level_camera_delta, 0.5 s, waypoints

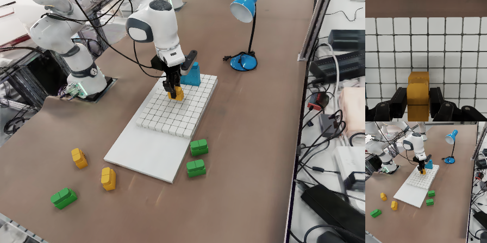R -107 626 715, -1 100 1, -37 0 -93, 30. Camera 722, -9 75 65, 99 12 0

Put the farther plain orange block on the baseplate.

R500504502499501500470
